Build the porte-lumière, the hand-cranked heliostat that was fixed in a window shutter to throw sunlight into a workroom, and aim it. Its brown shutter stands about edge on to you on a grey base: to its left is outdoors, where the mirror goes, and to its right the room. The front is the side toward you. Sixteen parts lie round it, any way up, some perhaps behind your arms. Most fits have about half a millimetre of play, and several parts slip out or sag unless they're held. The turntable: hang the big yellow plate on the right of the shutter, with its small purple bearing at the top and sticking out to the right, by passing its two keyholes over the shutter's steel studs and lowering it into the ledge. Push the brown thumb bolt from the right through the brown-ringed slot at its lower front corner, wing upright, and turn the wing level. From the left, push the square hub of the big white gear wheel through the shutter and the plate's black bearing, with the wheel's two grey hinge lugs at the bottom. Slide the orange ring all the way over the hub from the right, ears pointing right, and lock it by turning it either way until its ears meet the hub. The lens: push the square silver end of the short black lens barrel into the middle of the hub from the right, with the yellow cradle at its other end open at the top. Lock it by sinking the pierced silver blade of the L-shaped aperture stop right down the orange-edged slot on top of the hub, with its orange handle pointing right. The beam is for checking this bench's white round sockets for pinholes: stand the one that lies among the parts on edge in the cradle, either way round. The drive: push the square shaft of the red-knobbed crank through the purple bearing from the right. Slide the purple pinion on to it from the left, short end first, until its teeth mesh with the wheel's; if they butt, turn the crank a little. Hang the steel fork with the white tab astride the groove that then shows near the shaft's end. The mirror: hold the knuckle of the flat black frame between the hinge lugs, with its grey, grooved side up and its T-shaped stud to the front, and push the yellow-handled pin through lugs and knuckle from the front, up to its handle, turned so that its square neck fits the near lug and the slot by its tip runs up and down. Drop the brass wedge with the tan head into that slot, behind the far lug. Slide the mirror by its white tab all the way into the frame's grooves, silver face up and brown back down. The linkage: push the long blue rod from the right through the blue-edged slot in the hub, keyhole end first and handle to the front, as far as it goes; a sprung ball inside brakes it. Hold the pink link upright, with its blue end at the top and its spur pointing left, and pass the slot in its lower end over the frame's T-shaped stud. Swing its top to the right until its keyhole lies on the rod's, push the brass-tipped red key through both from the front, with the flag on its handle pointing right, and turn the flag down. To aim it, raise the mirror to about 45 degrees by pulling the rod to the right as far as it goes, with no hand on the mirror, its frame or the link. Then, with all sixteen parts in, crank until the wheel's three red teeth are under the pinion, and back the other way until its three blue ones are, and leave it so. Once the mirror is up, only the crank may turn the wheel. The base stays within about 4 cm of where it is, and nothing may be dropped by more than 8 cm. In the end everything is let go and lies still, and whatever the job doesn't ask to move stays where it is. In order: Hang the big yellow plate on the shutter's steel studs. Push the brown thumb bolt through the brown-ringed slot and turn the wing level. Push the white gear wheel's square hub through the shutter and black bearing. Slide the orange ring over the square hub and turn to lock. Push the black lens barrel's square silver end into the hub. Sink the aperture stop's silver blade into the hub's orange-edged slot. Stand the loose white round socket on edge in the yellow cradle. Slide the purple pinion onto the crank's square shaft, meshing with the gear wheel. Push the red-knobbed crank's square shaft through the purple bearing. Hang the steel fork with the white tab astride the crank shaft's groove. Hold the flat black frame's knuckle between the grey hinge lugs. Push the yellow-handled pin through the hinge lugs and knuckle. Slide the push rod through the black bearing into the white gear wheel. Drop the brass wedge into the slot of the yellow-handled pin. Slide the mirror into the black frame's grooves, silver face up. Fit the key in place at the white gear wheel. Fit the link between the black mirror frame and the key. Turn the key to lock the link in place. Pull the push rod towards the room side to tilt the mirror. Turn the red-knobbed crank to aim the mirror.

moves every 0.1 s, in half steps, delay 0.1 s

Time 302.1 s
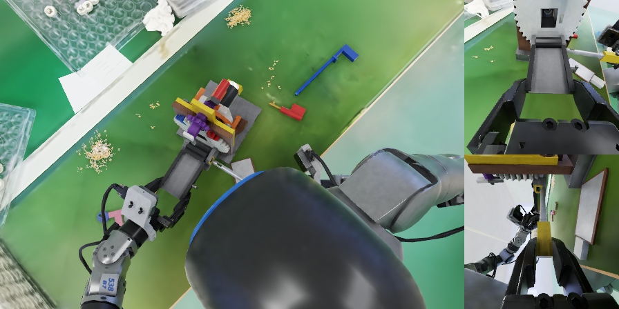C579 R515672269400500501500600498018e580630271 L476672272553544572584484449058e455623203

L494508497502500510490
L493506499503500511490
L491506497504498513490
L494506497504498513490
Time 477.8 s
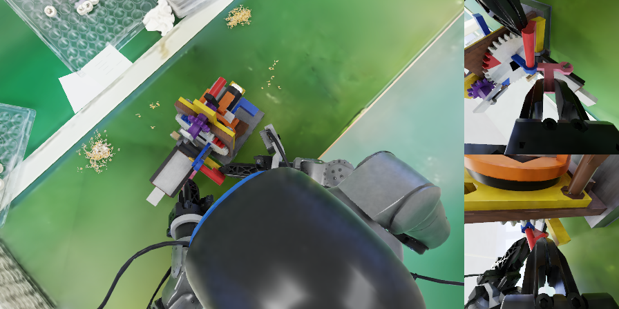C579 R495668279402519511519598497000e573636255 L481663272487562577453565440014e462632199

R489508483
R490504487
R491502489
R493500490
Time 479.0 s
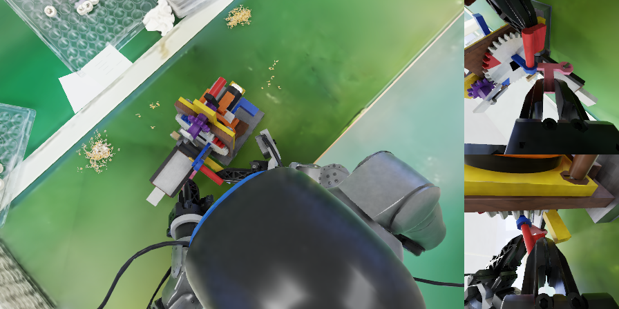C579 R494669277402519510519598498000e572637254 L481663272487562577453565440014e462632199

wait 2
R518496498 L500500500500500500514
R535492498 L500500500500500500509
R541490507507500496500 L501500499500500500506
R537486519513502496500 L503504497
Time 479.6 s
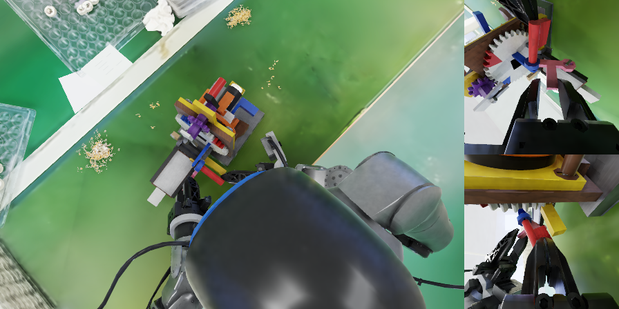C579 R497670275402520509520598498000e574635254 L481663273487561578453565440023e462631199

R537488539527504490500 L506494486
R539490552537504486500 L507484473
R537492556545504483500 L510476465
R537492556546504481500 L510474465
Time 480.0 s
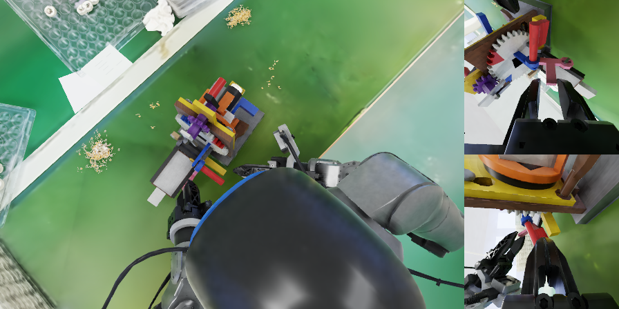C579 R503668279404524512526596511000e578632254 L481661270487561578453565440023e462630198

R534494553546502478500 L530484493490510496500
R533494552546502478500 L547496518482518493500
R532494548544502478500 L551482531480526492500
R530494546544502478500 L540464522482526493500
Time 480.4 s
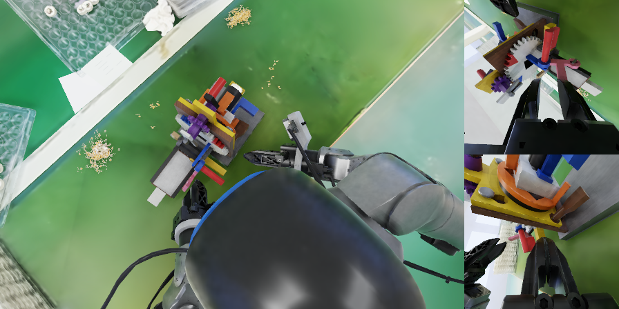C579 R508668286407531518536587535000e581629255 L486656271492564577450564442023e462631200

R523494537532502484500 L524466513486518494500
R520496534531502483500 L494462494500506497500
R522496535532502481500 L462452479514494503500
R520494534531502483500 L436446479521488513500
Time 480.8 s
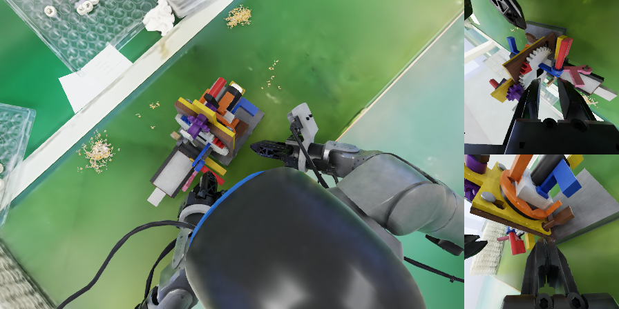C579 R511668291410536524543575550000e582627255 L490652273503569572450564441023e469639204

R520494534532502484500 L420468464516486527500
R519494532534502483500 L440496444509488520500
R519494532532502484500 L457504444509488511500
R517492531532502484500 L471508444507496507500
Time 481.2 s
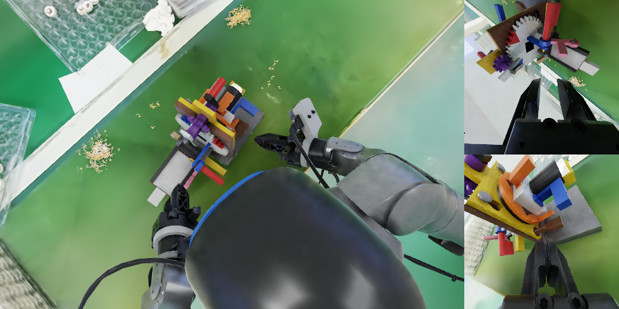C579 R513668294413539530549562562000e583627255 L477649266488563576453564439023e493648200

R517490531532502484500 L483512446
R514490528530502484500 L490516451503504497500
R512490525524502487500e497500492 L494514463503504494500
R512488528531502486500e496502490 L500510480501504493500e514498500
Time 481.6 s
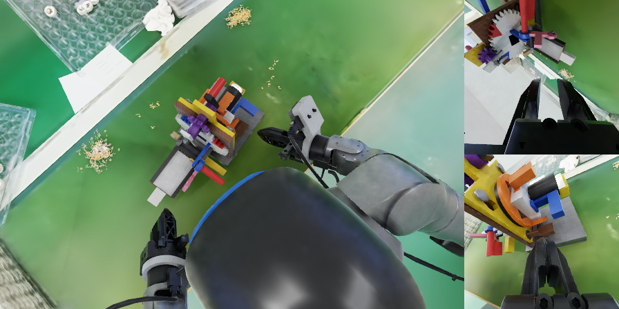C579 R514667297416541536553548570000e583626255 L472651257484561577452563439023e499644192

R514488531538502481500 L507504493501504493500e511506511
R512484531546502478500 L511502500501504493500
R507480530548502480500 L513504498500504494500
R503484520532500487500 L511502500501504493500
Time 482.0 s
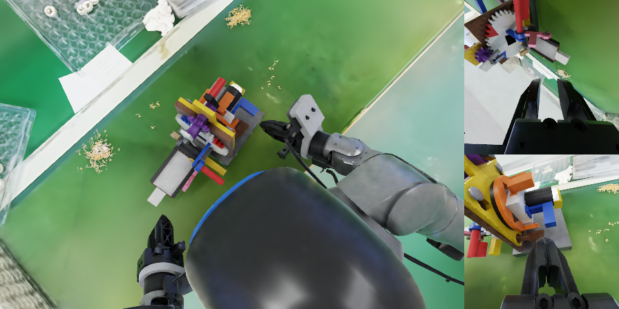C579 R516665302420541545557526578000e582627253 L471652255484562577452563439023e500644192

R499486513525500488500 L510502501501504493500
R496484513527500490500 L509502503501502496500
R497484511524500490500 L507502501
R494490511517500494500 L506502500
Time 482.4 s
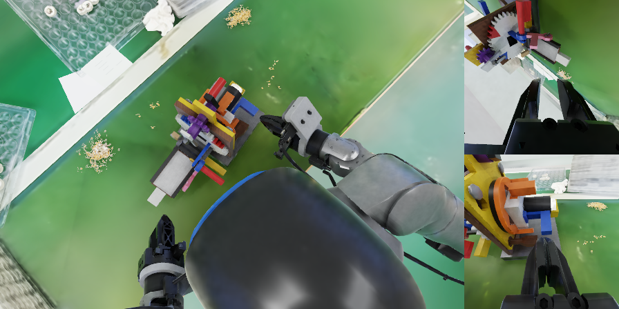C579 R515664304423539550558510581000e582627253 L472652255486561578453565440023e500644192

R493494513511500497500 L501500499
R492498514510500496500
R497502511507502496528 Le503506511
R501502507504502496528 Le504506513
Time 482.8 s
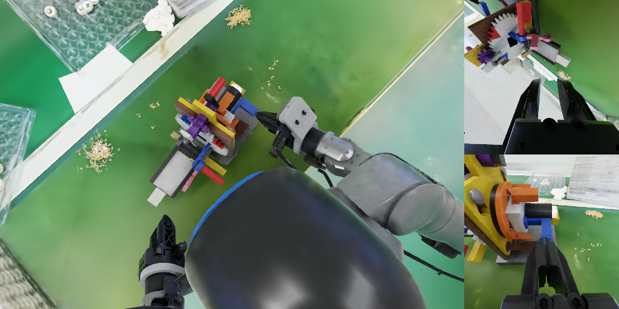C579 R513663305423536552557504582004e581629254 L472652255486562577453565440023e501644192

R506500506503502497519
R506500506
R506498506
R506498506
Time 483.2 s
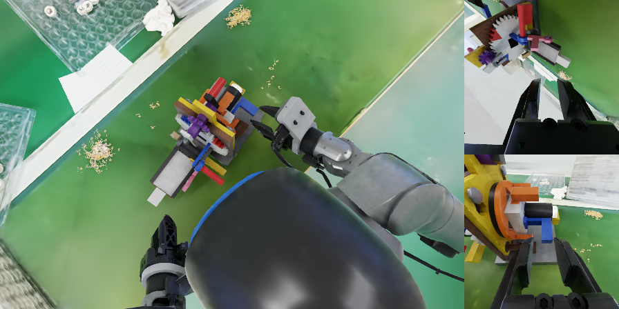C579 R513663305423537552557503582028e581629254 L473652255487562578453565440023e501645193

R504500504
hold
hold
hold
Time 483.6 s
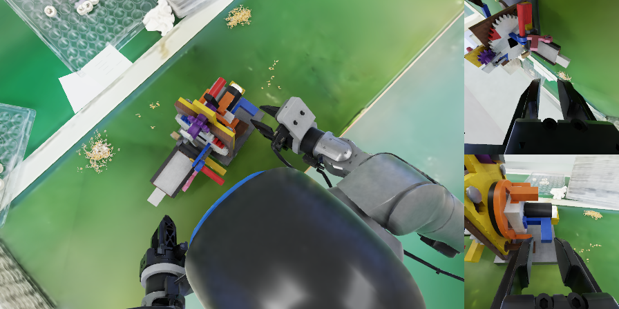C579 R513663305423537552557502582028e581629254 L473652255486562578453565440023e501645194

hold
R493502510
R489504517503502500500
R490506516
R492508511
R489508511
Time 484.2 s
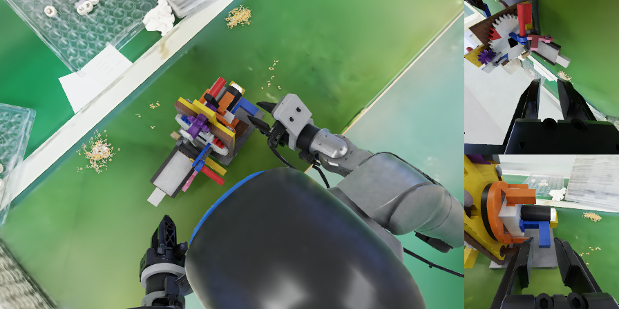C579 R512663308423536553557501582028e580631256 L473652255486562578453565440023e501645194

R486508511
R490508507
R492508506
R489506506
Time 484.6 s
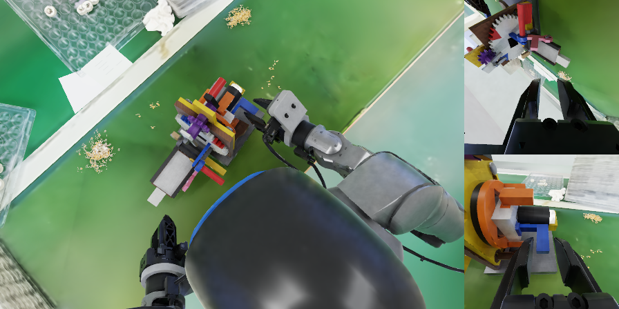C579 R510664309424536554558501582028e578633257 L473652255486562578453565440023e501645194

R490504504
R493504504
R493504504
R493502504
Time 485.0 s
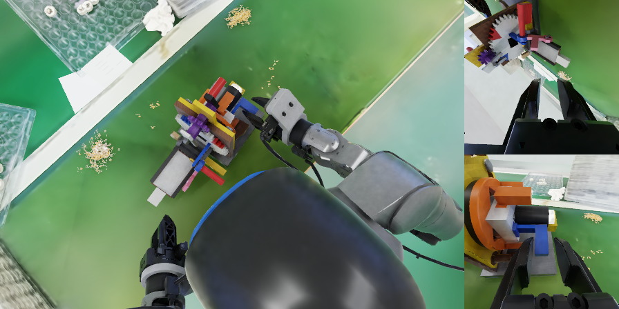C579 R509665311424536554558500581028e577633258 L473652255486562578453565440023e501645194

R496500501
R497500500501500501472
R497500500501500501472
R496500501501500501486
